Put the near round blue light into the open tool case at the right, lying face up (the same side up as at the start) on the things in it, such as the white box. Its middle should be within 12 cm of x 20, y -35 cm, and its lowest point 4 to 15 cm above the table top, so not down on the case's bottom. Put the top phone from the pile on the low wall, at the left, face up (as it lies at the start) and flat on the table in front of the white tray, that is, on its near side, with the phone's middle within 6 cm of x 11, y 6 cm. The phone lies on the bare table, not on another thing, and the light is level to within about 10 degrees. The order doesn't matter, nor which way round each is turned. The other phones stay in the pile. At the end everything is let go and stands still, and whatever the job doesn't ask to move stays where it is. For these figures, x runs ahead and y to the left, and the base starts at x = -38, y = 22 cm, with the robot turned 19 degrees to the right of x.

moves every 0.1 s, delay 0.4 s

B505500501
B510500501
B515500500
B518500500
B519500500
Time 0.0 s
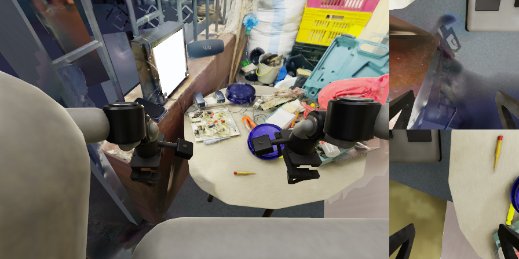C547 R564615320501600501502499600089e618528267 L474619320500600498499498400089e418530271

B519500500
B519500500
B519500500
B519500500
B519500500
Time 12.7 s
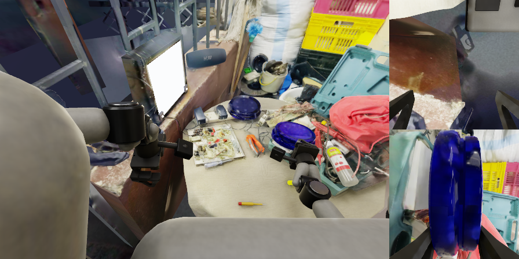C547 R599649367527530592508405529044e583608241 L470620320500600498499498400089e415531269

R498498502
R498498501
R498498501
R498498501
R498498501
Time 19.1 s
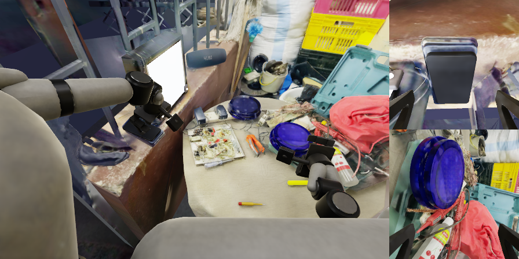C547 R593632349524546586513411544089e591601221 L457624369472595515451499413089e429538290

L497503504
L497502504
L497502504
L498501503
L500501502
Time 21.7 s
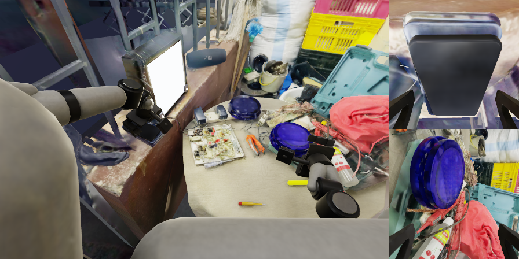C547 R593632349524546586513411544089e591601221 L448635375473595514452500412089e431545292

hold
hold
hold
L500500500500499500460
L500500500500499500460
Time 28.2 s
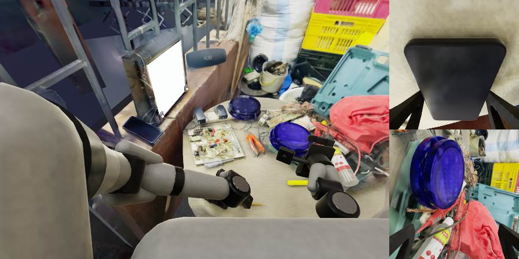C547 R593632349524546586513411544089e591601221 L515675328472595514453499412069e464579295

L495460500
L494454501
L494452501
L494471500
L494492499
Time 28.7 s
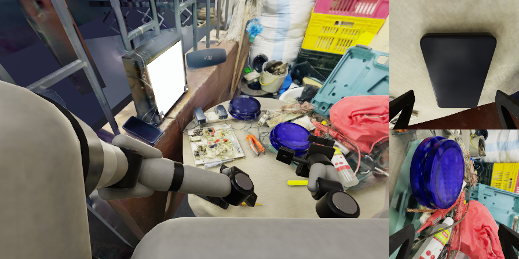C547 R593632349524546586513411544089e591601221 L517664328474595515452501412088e462574297

L493503496
L494503495
L494503496
L494503496
L496502497
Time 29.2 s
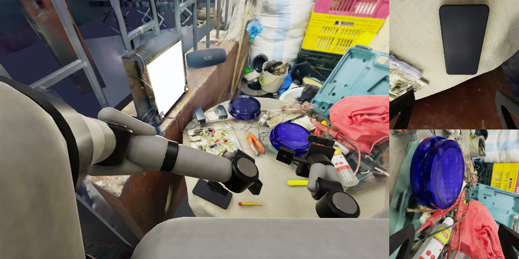C547 R593632349524546586513411544089e591601221 L517651330474595517451502413088e459564301

L497501498
hold
hold
hold
hold
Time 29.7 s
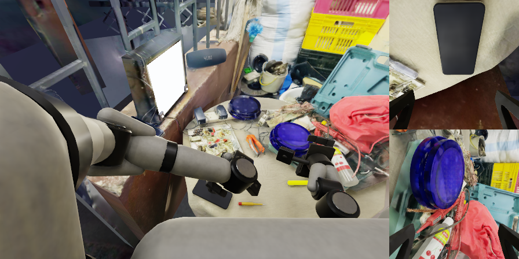C547 R593632349524546586513411544089e591601221 L516651329473595515452501412088e459564301

hold
hold
hold
hold
hold
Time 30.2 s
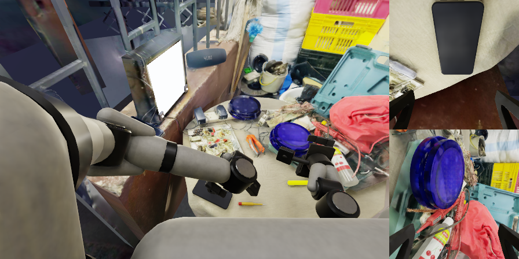C547 R593632349524546586513411544089e591601221 L516652329473595515452500412088e459564301

hold
hold
hold
hold
hold
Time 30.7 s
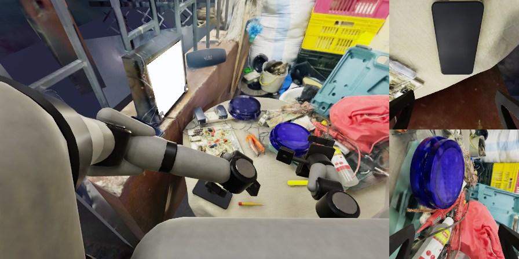C547 R593632349524546586513411544089e591601221 L516652329472595515452500412088e459564301

done
